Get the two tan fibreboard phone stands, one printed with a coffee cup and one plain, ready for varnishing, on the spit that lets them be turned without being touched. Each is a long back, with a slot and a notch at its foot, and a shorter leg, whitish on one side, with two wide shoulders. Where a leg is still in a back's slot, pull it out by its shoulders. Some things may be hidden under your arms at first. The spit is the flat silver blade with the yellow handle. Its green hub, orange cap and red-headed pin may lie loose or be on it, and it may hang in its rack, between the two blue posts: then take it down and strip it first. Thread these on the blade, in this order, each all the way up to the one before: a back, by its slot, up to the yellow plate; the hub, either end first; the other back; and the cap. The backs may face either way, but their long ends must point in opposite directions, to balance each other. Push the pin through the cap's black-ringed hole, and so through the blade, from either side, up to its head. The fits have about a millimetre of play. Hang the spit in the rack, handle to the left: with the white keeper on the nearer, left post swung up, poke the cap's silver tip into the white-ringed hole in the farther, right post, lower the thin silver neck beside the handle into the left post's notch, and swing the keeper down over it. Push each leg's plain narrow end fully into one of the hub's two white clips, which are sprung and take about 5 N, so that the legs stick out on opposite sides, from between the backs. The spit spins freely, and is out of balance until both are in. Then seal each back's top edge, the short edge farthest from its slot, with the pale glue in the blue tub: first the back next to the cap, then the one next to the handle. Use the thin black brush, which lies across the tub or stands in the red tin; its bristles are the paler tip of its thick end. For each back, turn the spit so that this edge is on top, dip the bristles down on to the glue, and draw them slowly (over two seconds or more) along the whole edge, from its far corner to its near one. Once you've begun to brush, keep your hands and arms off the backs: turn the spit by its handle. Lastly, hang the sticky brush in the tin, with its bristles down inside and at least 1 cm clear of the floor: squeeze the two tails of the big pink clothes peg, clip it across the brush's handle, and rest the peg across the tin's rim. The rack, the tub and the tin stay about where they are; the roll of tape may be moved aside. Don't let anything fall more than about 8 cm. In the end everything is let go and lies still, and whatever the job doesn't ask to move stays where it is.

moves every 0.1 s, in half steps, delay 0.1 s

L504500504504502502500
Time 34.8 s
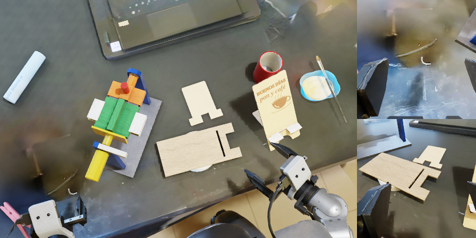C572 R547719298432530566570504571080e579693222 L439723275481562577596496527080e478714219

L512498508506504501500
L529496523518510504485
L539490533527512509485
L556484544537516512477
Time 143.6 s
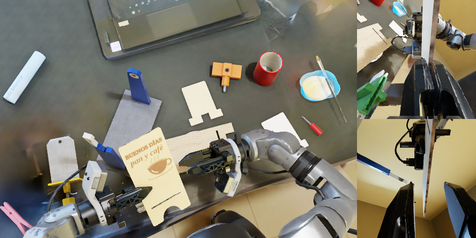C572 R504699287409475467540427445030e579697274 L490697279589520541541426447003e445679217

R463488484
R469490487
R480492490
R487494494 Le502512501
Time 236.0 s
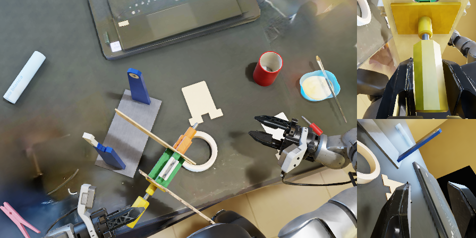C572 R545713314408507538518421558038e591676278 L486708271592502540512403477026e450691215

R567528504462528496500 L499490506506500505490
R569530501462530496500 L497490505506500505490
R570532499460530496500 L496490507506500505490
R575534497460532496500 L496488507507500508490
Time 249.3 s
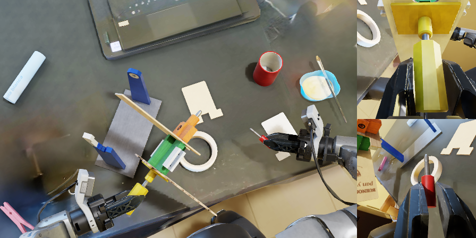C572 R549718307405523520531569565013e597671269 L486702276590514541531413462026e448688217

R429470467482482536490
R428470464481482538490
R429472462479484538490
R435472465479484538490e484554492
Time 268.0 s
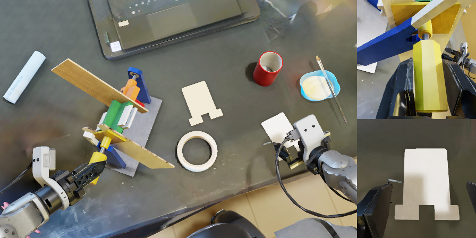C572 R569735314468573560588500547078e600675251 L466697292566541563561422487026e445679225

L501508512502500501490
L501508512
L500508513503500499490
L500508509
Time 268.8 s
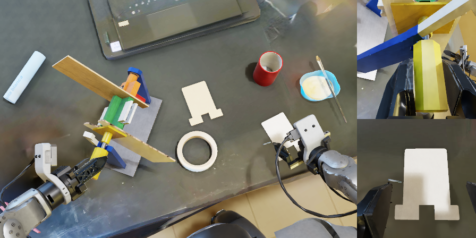C572 R569735314468573560588500547078e600675251 L466699295567538564559421485026e446681226

L499518502509502500490
L499512502506502501490
L499512502504502500490
L500516500505500498490
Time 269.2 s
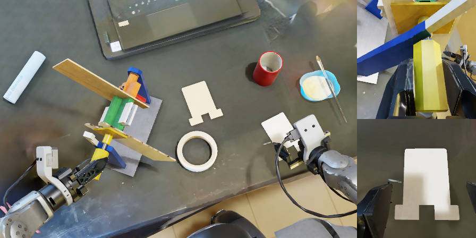C572 R569735314468573560588500547078e600675251 L466701295567534566558421481026e446683225

L500514500
L502508501
hold
hold
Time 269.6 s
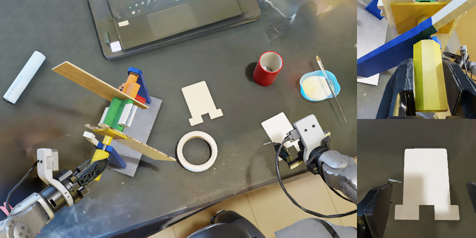C572 R569735314468573560588500547078e600675251 L466702295568532566558421479026e447684224

hold
hold
hold
hold
hold
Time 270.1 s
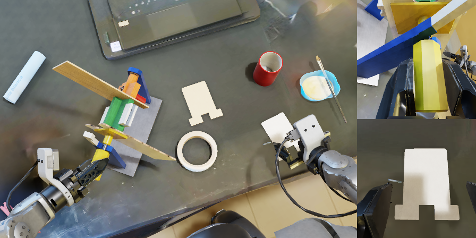C572 R569735314468573560588500547078e600675251 L466703295568532567558421479026e447684224

L500504500497500501514
L498506499497500501514
L493502492497500501513
L483504485
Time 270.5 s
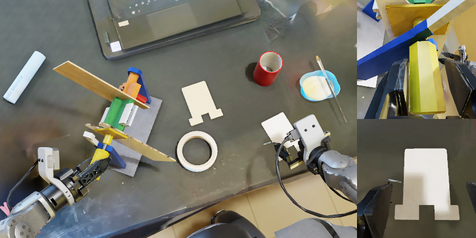C572 R569735314468573560588500547078e600675251 L467701295569530566557421477039e446684224

L467498472496498504500
L456496462494496504500
L454492466496492507500
L459492475498488508500
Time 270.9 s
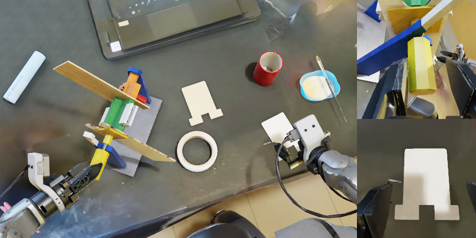C572 R569735314468573560588500547078e600675251 L461699290568530567558422477040e446682221

L470492501506480514490
L479492523513474518490
L481486538520468523486
L479478541522466522492
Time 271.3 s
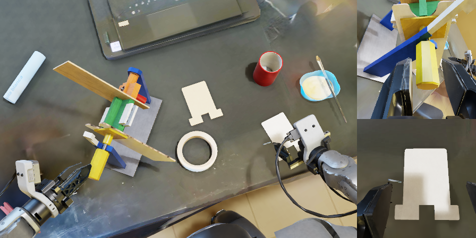C572 R569735314468573560588500547078e600675251 L457697293556531577568429480027e446682217

L470462537524464523488
L463452533524464523492
L464452531524464523489e513530502
L470458532522464522493e515538510
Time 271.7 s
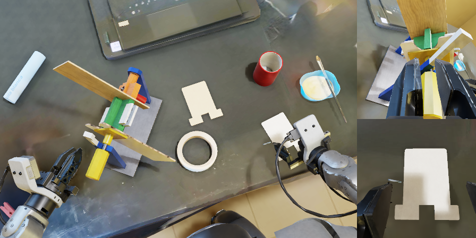C572 R569735314468573560588500547078e600675251 L454691298538525589578440483015e447686215

L488474537520466523493
L501484538517468524500
L522496527509478518494
L531502513503486513500
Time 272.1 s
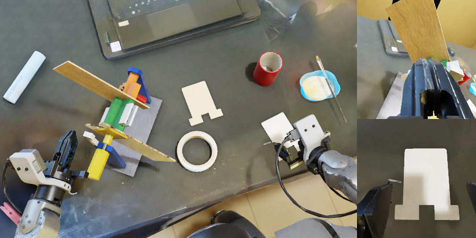C572 R569735314468573560588500547078e600675251 L454683306518512598587452490000e451693218

L539506497496492509500
L543508490494496504500
L548510484495500502500
L548514484
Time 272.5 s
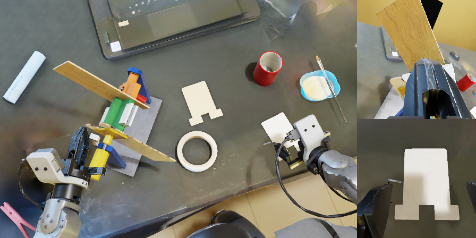C572 R569735314468573560588500547078e600675251 L460682305515512598589455492000e452695219

L547518483
L544524484495500502500
L544534484493500501500
L540542487492500503500e529530492
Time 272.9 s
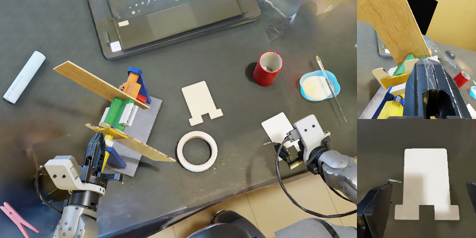C572 R569735314468573560588500547078e600675251 L469683302515511598588454491000e455699217

L535548488492498503500e530532490
L527550491493498505500
L520544492493498505500
L516540495493498505500
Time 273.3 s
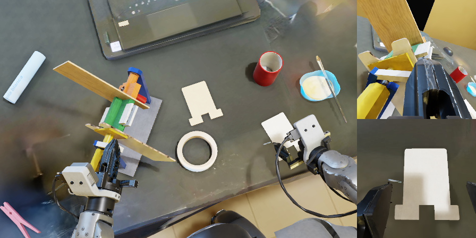C572 R569735314468573560588500547078e600675251 L473687300515511598588454492000e459703216

L513536496494500504500
L513536497494500504500
L511536496494500504500
L511534496492500503500
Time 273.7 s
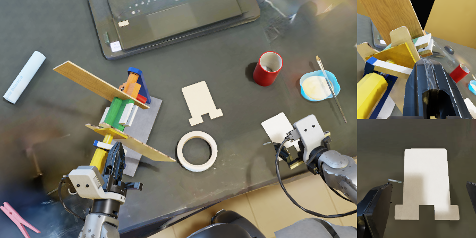C572 R569735314468573560588500547078e600675251 L475690300515511598589454492000e461705214

L511534496492500503500
L511534496492500503500
L511530496495502502500
L508524497495502502500
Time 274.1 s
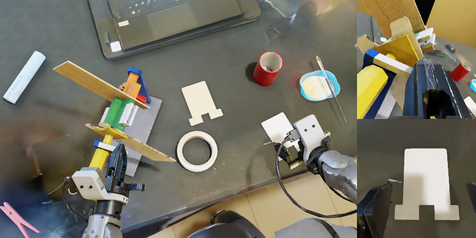C572 R569735314468573560588500547078e600675251 L476693299514512598589455492000e463706213

L505520498493500501500
L505520498492500503500
L504522497492500503500
L505520498493500501500
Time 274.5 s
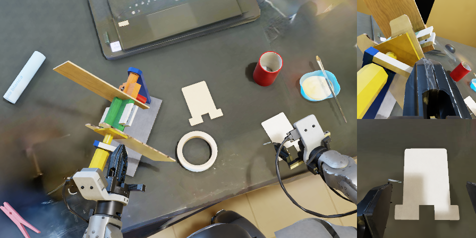C572 R569735314468573560588500547078e600675251 L476693299514511598589455492000e463706213

L505520498493500501500
L505520498492500503500
L505520498492500503500
L505520498492500503500
L505520498493500501500
L505520498493502501500
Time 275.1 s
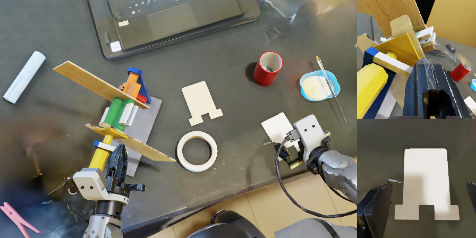C572 R569735314468573560588500547078e600675251 L476693299514511598589455492000e463706213

L507520499493502501500
L505520498493500501500
L505520498492500503500
L505520498492500503500
L505520498492500503500
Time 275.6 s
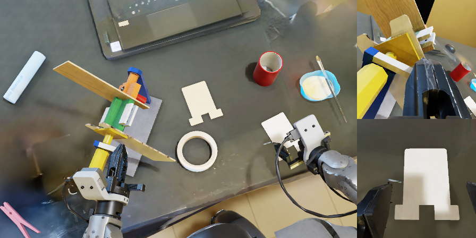C572 R569735314468573560588500547078e600675251 L476693299514511598589455492000e463706213

L506520496493500501500
L506520496493502501500
L508520497493502501500
L508520497493502501500
L505520498492500503500
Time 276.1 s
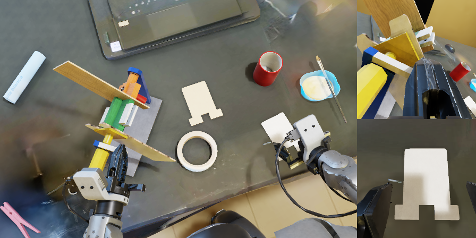C572 R569735314468573560588500547078e600675251 L476693299515511598589455492000e463706213

L505520498492500503500
L505520498492500503500
L505520498493500501500
L505520498493500501500
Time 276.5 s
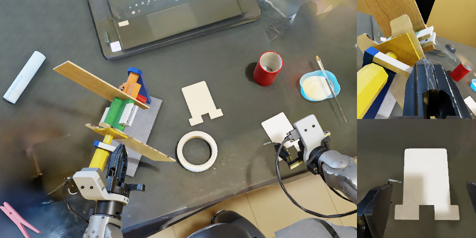C572 R569735314468573560588500547078e600675251 L476693299514512598589455493000e463706213

L505516498495500502500
L504516497
L504516497
L504514497
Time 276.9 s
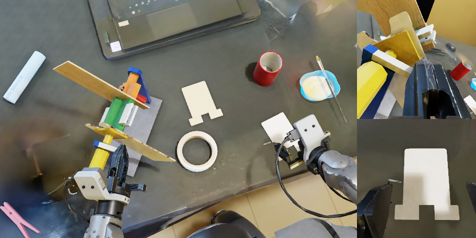C572 R569735314468573560588500547078e600675251 L476693299514512598589455493000e463706213

L504514497
L504514497
L503508495
L499502493
L496492478495502502500
L492484467
L493482461499502511514
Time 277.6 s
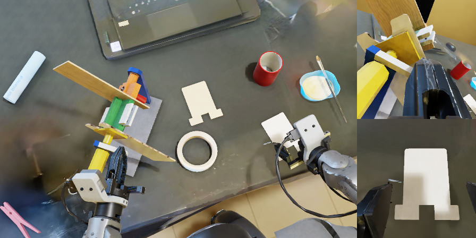C572 R569735314468573560588500547078e600675251 L475692297515513598589455493000e462705212

L496486464503502517506
L495494475505504530500
L493500483508506538500
L486508488511504546506
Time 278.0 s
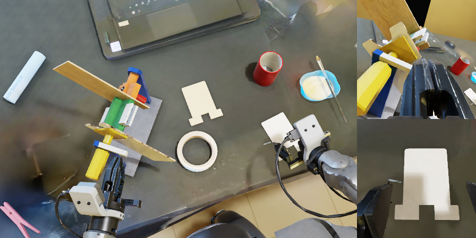C572 R569735314468573560588500547078e600675251 L475688292517511598594468488002e460702206

L483512489513502547506
L479512487514502547506
L478514487513502549500
L479518485512502548506
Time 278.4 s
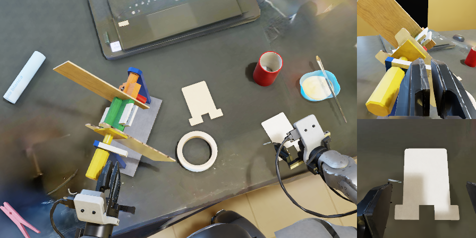C572 R569735314468573560588500547078e600675251 L472689290517507598598491484008e461701201

L478520487512502548500
L479520487513504549505
L484520487513504549500
L486520488514504547505
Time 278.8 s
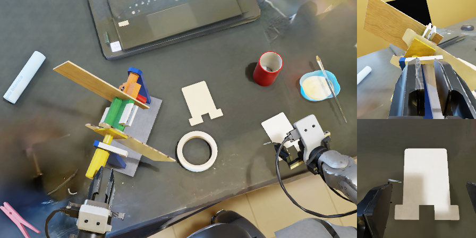C572 R569735314468573560588500547078e600675251 L469691287519502598596523482015e463700196

L490520488513506547500
L491520491513506547506
L494522490511506546500
L496524491510506547506
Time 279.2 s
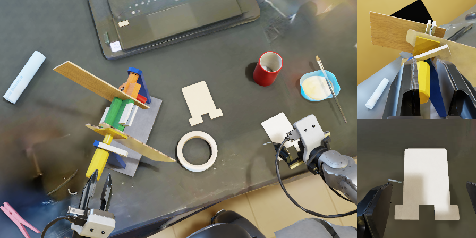C572 R569735314468573560588500547078e600675251 L467692286522498598585549482022e464699194

L496526491510506547500
L495528488510506547505
L494528486508506547500
L490528484508506547505
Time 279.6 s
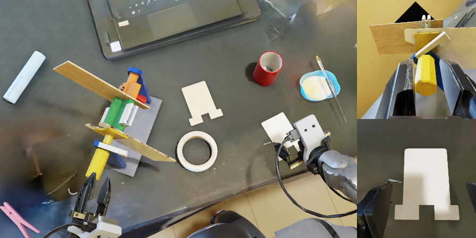C572 R569735314468573560588500547078e600675251 L466695284527497596568572483028e464699194

L487526482510506547500
L482526482510504547506
L482524482511504546500
L482520487511504546505
